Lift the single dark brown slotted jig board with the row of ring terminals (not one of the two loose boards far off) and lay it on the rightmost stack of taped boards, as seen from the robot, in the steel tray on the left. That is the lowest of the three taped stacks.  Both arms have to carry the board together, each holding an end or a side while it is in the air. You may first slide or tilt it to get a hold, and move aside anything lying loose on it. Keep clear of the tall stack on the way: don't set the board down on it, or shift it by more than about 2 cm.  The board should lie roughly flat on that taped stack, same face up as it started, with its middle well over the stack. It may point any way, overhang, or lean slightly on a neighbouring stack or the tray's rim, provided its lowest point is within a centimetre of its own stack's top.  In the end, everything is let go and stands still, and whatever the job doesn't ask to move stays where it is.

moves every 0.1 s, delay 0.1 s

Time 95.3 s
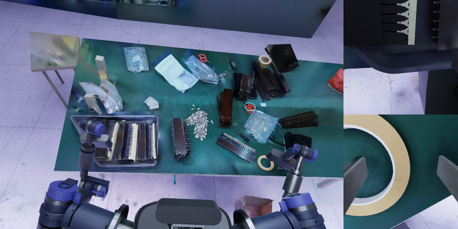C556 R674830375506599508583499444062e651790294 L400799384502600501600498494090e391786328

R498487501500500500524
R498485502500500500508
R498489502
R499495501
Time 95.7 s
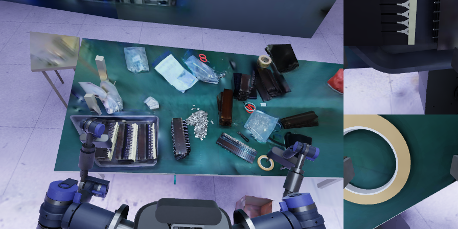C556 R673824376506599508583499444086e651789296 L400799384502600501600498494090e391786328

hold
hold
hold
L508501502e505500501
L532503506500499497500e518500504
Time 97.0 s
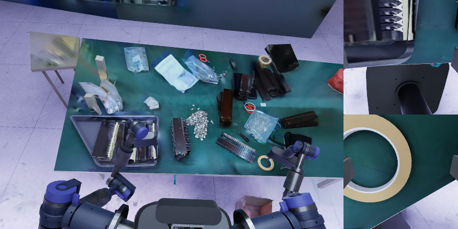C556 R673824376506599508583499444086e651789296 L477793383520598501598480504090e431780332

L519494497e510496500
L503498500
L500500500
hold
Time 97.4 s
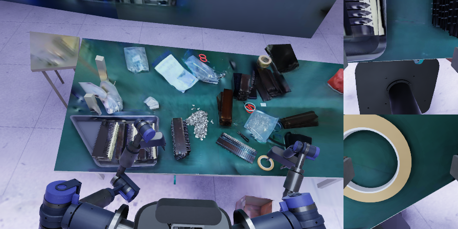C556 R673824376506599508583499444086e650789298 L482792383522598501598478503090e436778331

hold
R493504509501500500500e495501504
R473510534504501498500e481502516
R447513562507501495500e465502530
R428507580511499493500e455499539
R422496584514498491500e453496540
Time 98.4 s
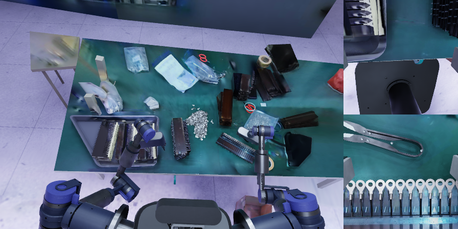C556 R635824421521593531583500445086e629787317 L482792383522598501598478503090e436778331

hold
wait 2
R500506500 L502500498
R501512500 L504501497500499499500
R501515499 L505501496e487503503
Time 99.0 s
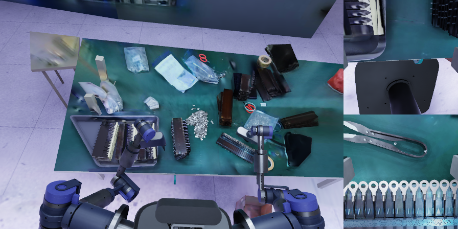C556 R636827421521593531583500445086e628788317 L483792382522598501598478504090e435778332

R501514499 L505501495501499499500e482503505
R501509500 L502501498
R500507500 L501501498
R500508500 L502501498500500499500
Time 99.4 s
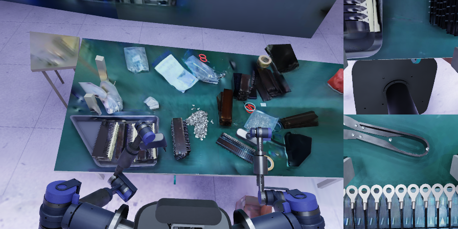C556 R636831421521593531583499444086e629788315 L484792381522597502597478505090e431779333

R499507499 L503501498e485500507
R499505499 L502501498e482499509
R497504496 L500501499500500499495
R500500500 L500500500500500500495
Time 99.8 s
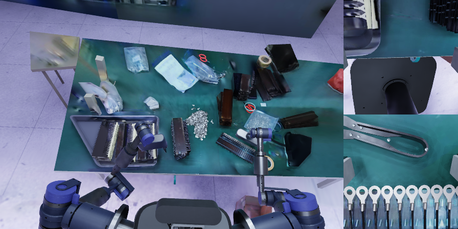C556 R636831420522592532583500444086e629789315 L485793380524597502597476505087e427779334

R500500500500500500500
R503502504
R503501504
R501500502
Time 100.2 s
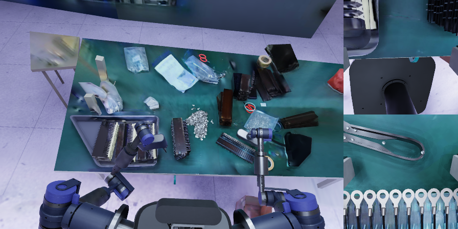C556 R638832421522593531583499444086e629789315 L485792380524597502597476505086e427779334

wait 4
R497500499
R495501498
R495502499499500501500
R496502498
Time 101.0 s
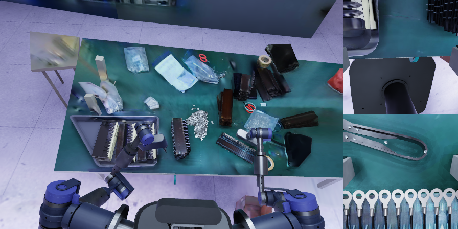C556 R637832421522593531583499444086e629789315 L485792380524597502597476505086e427779334

R497501497
R498501496
R498501496
R498501496
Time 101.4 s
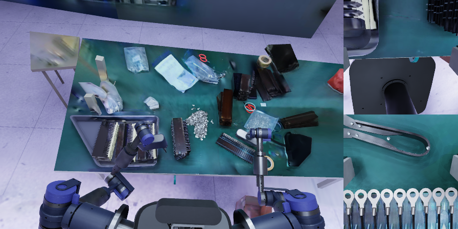C556 R636832420521593531583500444086e628789314 L485792380524597502597476505086e427779334

R498501497
R498501498
R498500498
R498500497
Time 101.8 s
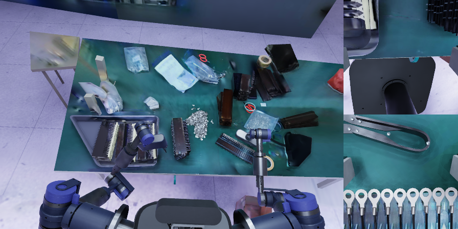C556 R635832419521592531583500444086e628789313 L485792380524597502597476505086e427779334

R499501497
R499501497
R498500497
R498500497
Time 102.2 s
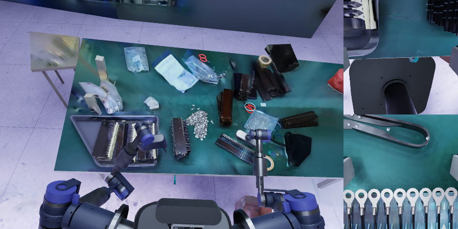C556 R635832418521592531583500444086e628789313 L485792380524597502597476505086e427779334

R499500498
R499501498
R498501497
R498500497
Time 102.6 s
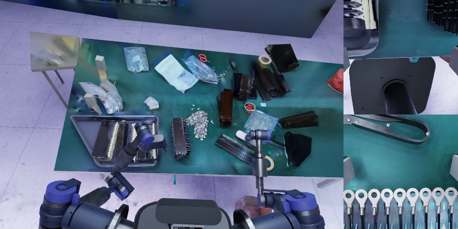C556 R634832418521592532583500444086e627790312 L485792380524597502597476505086e427779334

R498500497
R499500498
hold
hold
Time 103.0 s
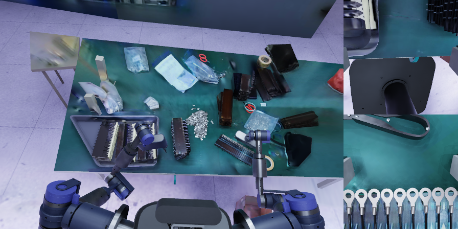C556 R634832417521592531583500444086e627790311 L485792380524597502597476505086e427779334

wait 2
R498501494500502500500 L502501498500499499500
R496500488500505500500 L505501496500499498500
R495500485500506500500 L505501496
R495500486500506500500 L505501496500499498500e488501503
R495501487500506500500 L505501496e485501504
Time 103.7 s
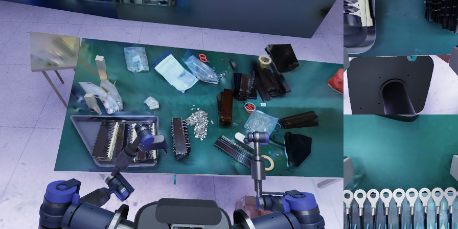C556 R632832412524593529578500438086e625791308 L487793378526597503596474507086e427780333

R495501487500506500500 L504501496501500499491
R494500487500506500500 L505501495501499498491
R494500487500506500500 L505501495
R494501487500506500500 L505501496500499498500e491501502
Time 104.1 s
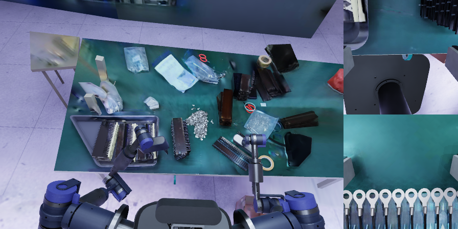C556 R630832406527592527572500431086e621792306 L489793376528596503596472507079e424781334

R494501487500506500500 L505501496e489500503
R493500487500506500500 L503502496500500499495
R492500487500506500500 L505501496500499498495
R492501487499506500500 L505501496
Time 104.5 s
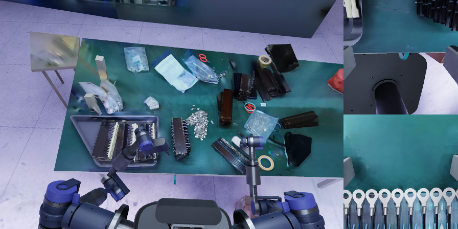C556 R627832401529592525566500425086e618793303 L491794375530595504595469508075e421781334

R492500488499506500500 L505501495500499499500e493501500
R492500489500506500500 L505501495500499498500e491501501
R492500489501505501500 L504502496501500498494
R492500489500506501500 L504502496500499499494
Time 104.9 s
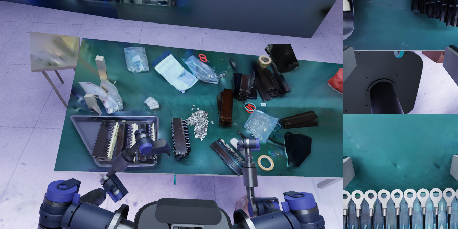C556 R623832396531593522559500420086e614793301 L493794373533594505594467509072e420782333

R491501488500506500500 L505501496500499499500
R491500489500506500500 L505501496
R491500489500506500500 L505501495500499498500e493501500
R491500490500506500500 L505501495500499498495e492501500
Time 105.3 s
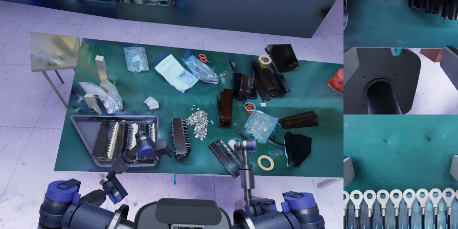C556 R620832392533593519552500414086e610794299 L495794371534594505593465511070e420783331

R490500490500506500500 L504501496501499499495
R490500490500506500500 L505501496500499498500
R489500489500506500500 L505501496
R490500490500505500500 L505501496500500499500
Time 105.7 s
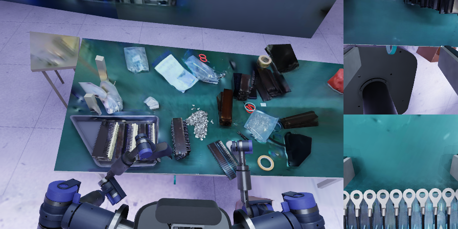C556 R615832387534593516544499410086e605794297 L497795369536593505592463511067e418783330

R490500491500505500500 L505501496501499498495
R490500491500506500500 L505501495501499498495e493502499
R488500491500506500500 L505501495e494501500
R488500491500506500500 L504501496500499499500
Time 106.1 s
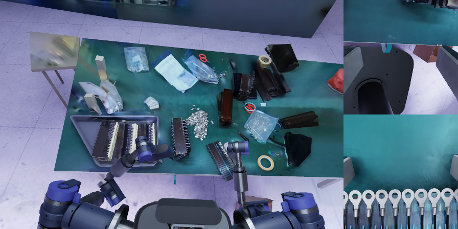C556 R611832384536592513536500407086e601793295 L498795367538592507591461512063e418784329

R489500491500506500500 L505501496
R489500492500506500500 L505502496500499498494
R488500492500506500500e499500501 L505501496500499498494
R487500492500506500500e501500502 L505501495
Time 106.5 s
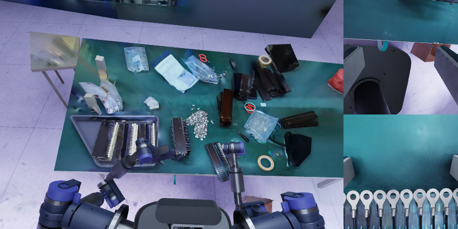C556 R606832380537593510528499404086e597792294 L501796366540591507590459513059e417785328

R488500493500505500500 L505501495500499498500e495501499
R489500493501506500500 L505501496e493501499
R488500493500506500500 L504501496500500499495
R487500493500506500500e498499504 L505501496501499498495
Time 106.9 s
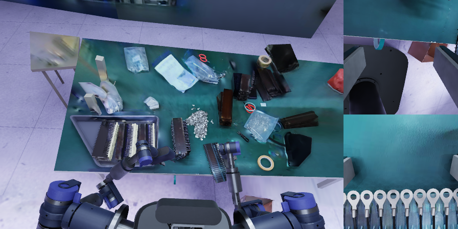C556 R601833377538592507519499402086e595792295 L502796364542590508589457514056e416786326

R487499494500506501500e500499504 L505501495
R488499494500505500500 L505502495500499498500
R488500494500505500500 L505501496
R487500495500506500500 L504501496500499499494
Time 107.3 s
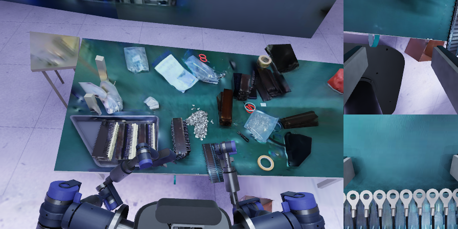C556 R596832374538592504511499401086e594791296 L505796362545589509588455515055e416787324

R487500496500506500500e500499507 L505501495500499498494
R485500495500506500500e502499508 L505501495e495501498
R488500496500506500500 L505501495500499499500e495501500
R487500496501506500500 L504501497501499499500
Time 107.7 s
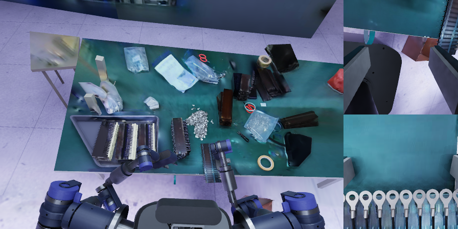C556 R590832372538592500502499400086e592790298 L507797360546588509587453516050e415787323

R487499496501505500500 L505501496500500498495
R487499497500505500500e500498508 L505501496500500498495
R487500497500505500500e503499511 L505501496
R489500498500505500500 L504501496500499499500
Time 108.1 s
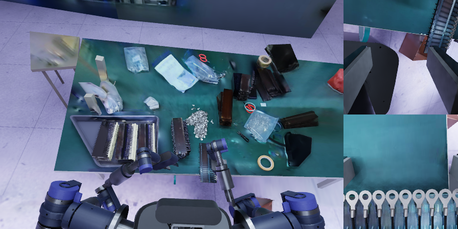C556 R584832371538592497494500400086e589789299 L508797359548587510586451516046e415788321

R490500498500505500500 L503501496
R491500498500504500500 L503501497500499499500
R494499499e506500507 L502500498
R498496500e511502509 L502500498500500499494
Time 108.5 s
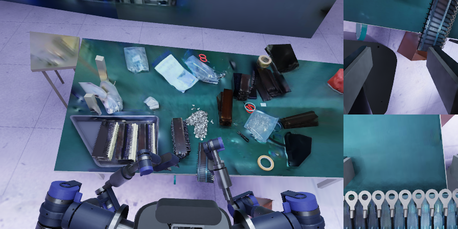C556 R580832370538593495488500401086e588789301 L510797357549586511585450517046e415789320

R501494501 L503501498500500499494
R501494500 L503501498
R501494500 L502500498e496500502
R501495500e509501507 L502500498500499499500e495500502
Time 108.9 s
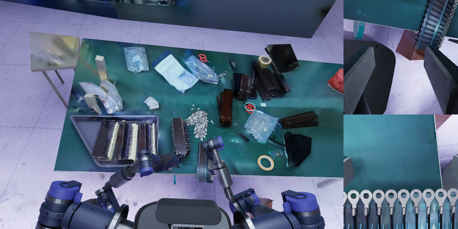C556 R581830369538593495488499401086e591789304 L511798356550586511584449518042e415789319

R501495500e510501508
R502495501 L501501499
R501496501 L501501498
R501497500 L502500498
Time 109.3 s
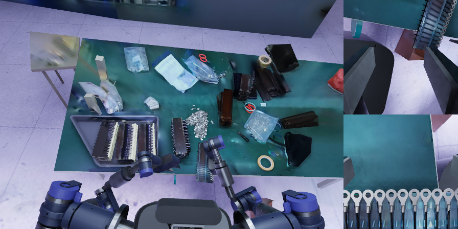C556 R581828369538592495488499401086e593789306 L511798356551586511584448518042e414789319

R501497500
R500497500e507500506 L501500499500500499500
R500497501e508501507
R501497501 L501501499
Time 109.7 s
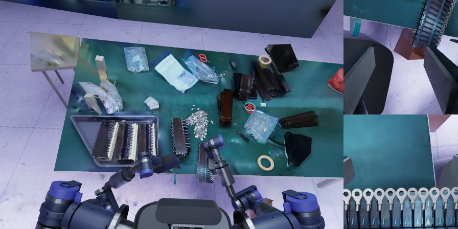C556 R581827369538592495489499401086e594789307 L512798355551585511583447518042e414789319

R501498500
R501498500
R501497501 L501500499
R501497501 L501500499500499499500
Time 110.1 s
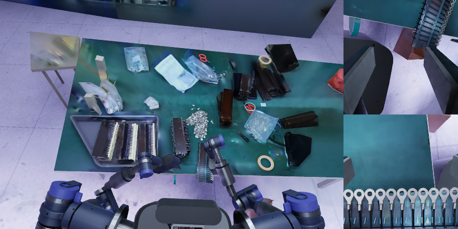C556 R581826369538592495488499401086e595789308 L512798355551585511583447518042e414789319

R500498500 L501500499
R500498500e506500505
R500497500e507500506 L501500499
R502497501
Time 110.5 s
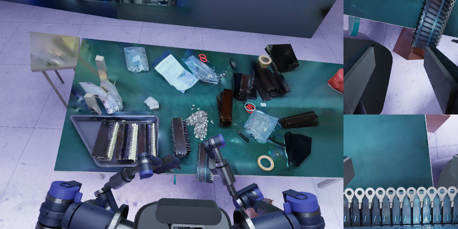C556 R581825369538592495489499401086e596789309 L512798355552585511583447518042e414789318

hold
hold
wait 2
R499500500500499501500e500500499
R497501499499497503500e500501497
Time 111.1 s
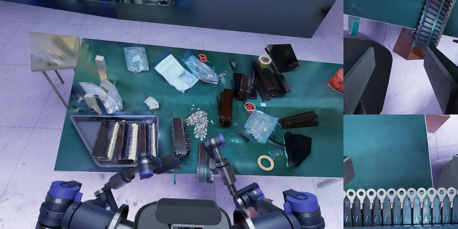C556 R581825369537593495489499401086e597789309 L512798355552585511583447519042e414789318

R495503497497493505500e501502495
R494503495496489507500e501503492
R492504493495486509500e501504489
R490504493495484511500e501504487
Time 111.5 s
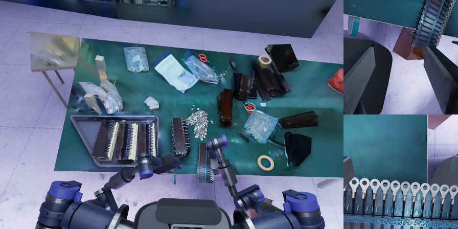C556 R579826368529596495505494400086e597790306 L512798355552585511583447519042e414789318

R489503492496482513500e502504485
R490502492497481514500e502505483
R490501492498479514500e502505483
R491499492499478514500e502504482
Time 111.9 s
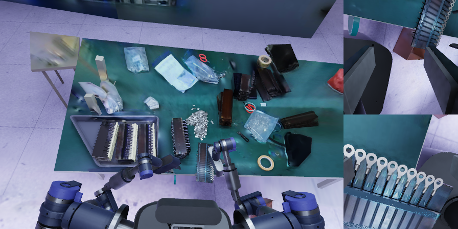C556 R574826365510599497536493407086e598792300 L512798355552585511583447519042e414789318

R492497492501478514500e502504482
R493495493503478514500e503504481
R495494495504478513500e503503482
R497493496505479511500e502503483
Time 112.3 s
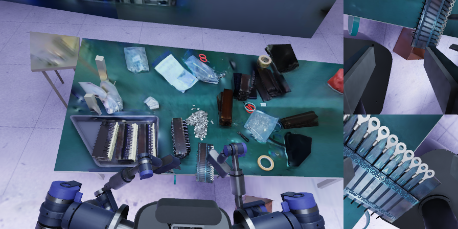C556 R571824362490600501566507425086e598793292 L512798355552585511583447519042e414789318

R499492496507481510500e503503482
R500492497508483509500e503502482
R502492497508484508500e503502484
R503491498508486507500e502501486
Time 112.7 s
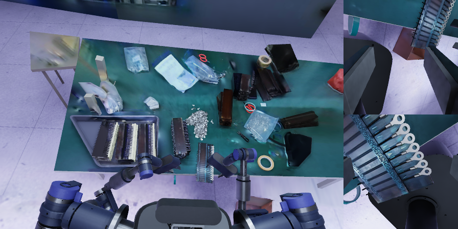C556 R570821361476597508582524447086e599794285 L512798355552585511583447519042e414789318

R503492499507488505500e502501488
R502494499506491503500e501501491
R502495499505494502500e501500493
R502497499503496502500e501500496
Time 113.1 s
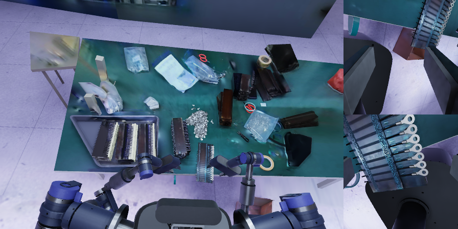C556 R571818361470595513587533462086e600794281 L512798355552585511583447519042e414789318

Re500500499
hold
hold
hold
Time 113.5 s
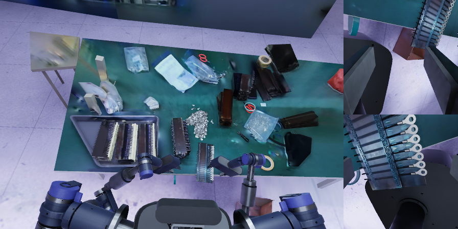C556 R572818361469594513587534464086e600794280 L512798355552585511583447519042e413790317

hold
L503502500e499501497
L508506498500500497500e498504490
L514511497500499493500e495508479
L519516495500498491500e493510469
L522520494500498490500e493510462
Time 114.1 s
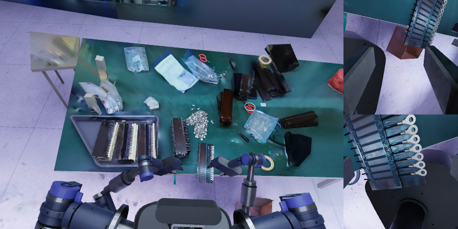C556 R572818361469594513587534464086e600794280 L518801353560579512577439520042e412792309

L522523493501497489500e492510456
L520525492502496489500e491509451
L517525491503496489500e491506448
L514525490503496489500e491503447
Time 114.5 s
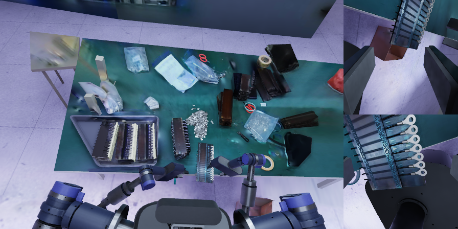C556 R572818361469594513587534464086e600794280 L527810351571568518565426521042e408795291

L510523489504496490500e491500449
L506521488504495492500e491498452
L503518488504496493500e493496457
L501515489504497495500e494495464
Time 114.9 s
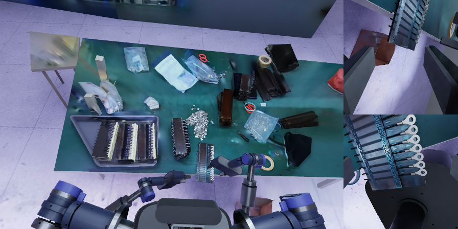C556 R572818361469594513587534464086e600794280 L531818346579556526553417519042e404795272

L500511491503497497500e495495474
L500506494502498498500e497497484
L500503497e498499494
hold
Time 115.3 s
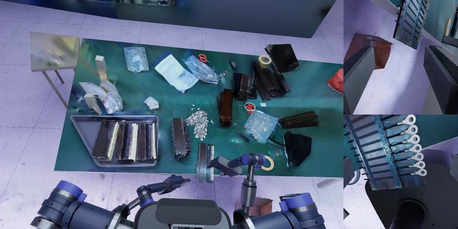C556 R572818361469594513587534464086e600794280 L530821344580552530549415519042e402794264

hold
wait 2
R501503495502501505495 L501502501501499498500
R502506491504501511495 L503503503503498496500
R502508490503501510491e520502468 L503504502503498496500
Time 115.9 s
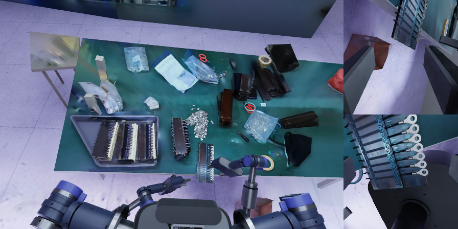C556 R572819359462591517584542465083e602795274 L531822345581549532546413517042e401794263

R502508490503502510491e524501467 L502504502502498496500e491500502
R504508489505501512491 L503505503502498495500e490500503
R504507489504501510491 L502504503503498496500
R503507489503502510491 L502504502502498496500
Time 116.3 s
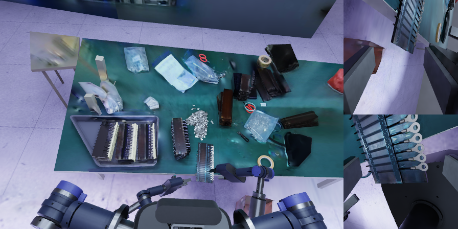C556 R573822355449583523576556466070e608794259 L532823346583543536540410516042e399793262

R502507489504501512491e520493462 L503505502503498496500
R504508489503501510491e524493467 L503504503503498496500
R504507489504501510491 L503504502502498496500e498500499
R503507489504502511491 L503504503502498495500e498500500
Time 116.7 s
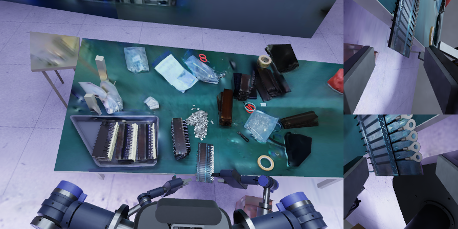C556 R573823352437571530565570471057e612791245 L534825347584536540533407514042e399793260

R503508489503502510491 L502504502502498496500
R502507492505504511491e509487469 L503504503503497495500
R501507493507506512491e508485466 L504505504503497495500
R502506494504504508493 L503504502502498497500
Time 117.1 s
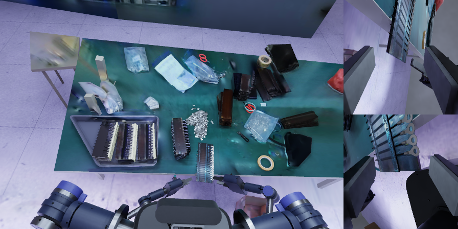C556 R574826348428557540552582475045e612786233 L535827348585528544526404511042e400793259

R501505495504505509500 L503503502503498496500
R499504497507507511500 L504504503503497494500
R500505496503505507500e504490482 L502504502502498496500
R500503497503505507500e510492486 L502503502502499497500
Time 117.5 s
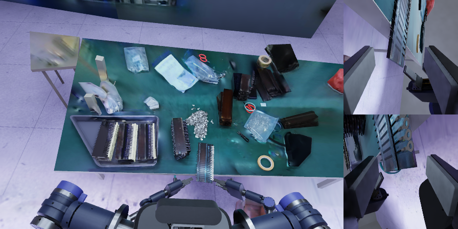C556 R574829347425546548540589477042e610781225 L536828349585521548520402508042e402792258

R501504496506506509500 L503503503502498496500
R500505496505505508500 L503503503502498496500
R499504498504505508500e500495492 L503503503502498496500
R500504498504505508500e503495493 L502503503502498496500
